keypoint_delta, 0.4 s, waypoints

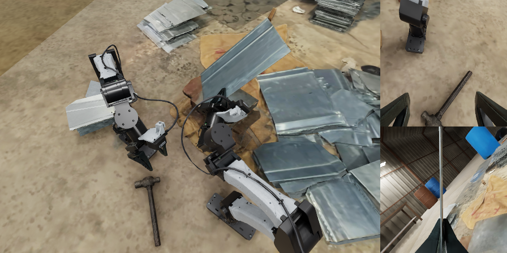R 106 484 465, 31 -25 92, 73 69 -6, 2. L -103 603 289, 51 69 -52, -55 -21 -81, 69. Camera 886, 0 82 57, 100 0 0

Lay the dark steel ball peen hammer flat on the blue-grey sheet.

R480515497509526504495525505 L492542485459521508486502476
